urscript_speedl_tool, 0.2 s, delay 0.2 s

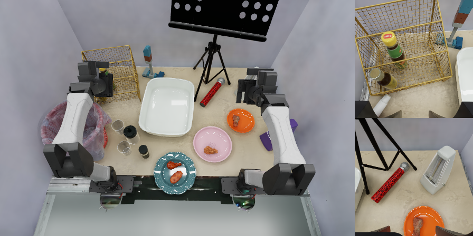R 308 724 507, 0 67 75, 100 1 -1, 74. L -330 734 549, 0 70 71, 100 4 -4, 44. Camera 954, 0 87 49, 100 0 0

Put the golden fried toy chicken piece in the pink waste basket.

speedl(in_tool([0.000, 0.000, 0.000, 0.00, 0.00, 0.00]), a=5) # right
rq_move(0) # right
speedl(in_tool([-0.029, 0.138, -0.020, -0.21, -0.18, 0.31]), a=5) # left
rq_move(100) # left
